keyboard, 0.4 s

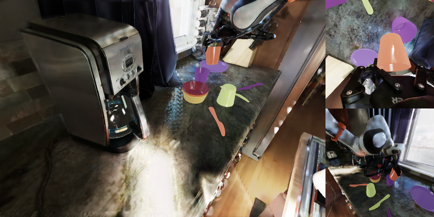R 254 249 809, -4 89 44, -99 0 -10, 76. Camera 428, 1 61 79, 100 -1 0

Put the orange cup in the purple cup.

> a25 r4 s7 i9 e8 x40
